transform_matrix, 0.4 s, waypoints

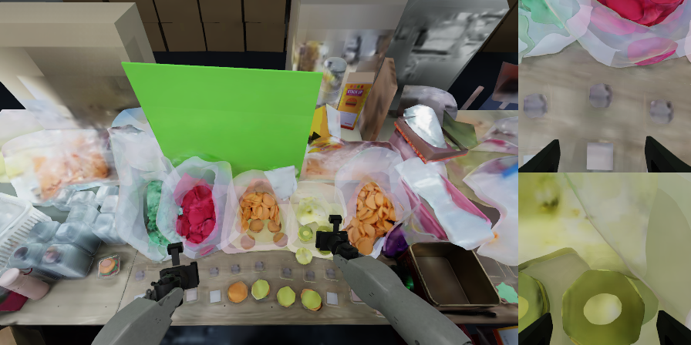R 560 -223 39, 70 2 -71, -1 -100 -4, 72. L 386 304 133, 48 12 -87, 21 -98 -2, 59. Base. Camera 159 59 943, 63 0 -78, 0 -100 0
right matrix: 0.714 -0.012 0.700 0.560 -0.036 -0.999 0.020 -0.223 0.699 -0.039 -0.714 0.039; gripper: 0.072
left matrix: 0.852 0.205 0.482 0.386 0.166 -0.978 0.123 0.304 0.497 -0.024 -0.867 0.133; gripper: 0.059
base: 0.000 0.000 0.000

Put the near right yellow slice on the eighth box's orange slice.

right matrix: 0.713 -0.028 0.700 0.566 -0.048 -0.999 0.009 -0.220 0.699 -0.040 -0.714 0.033
left matrix: 0.852 0.205 0.482 0.386 0.166 -0.978 0.123 0.304 0.497 -0.025 -0.867 0.133
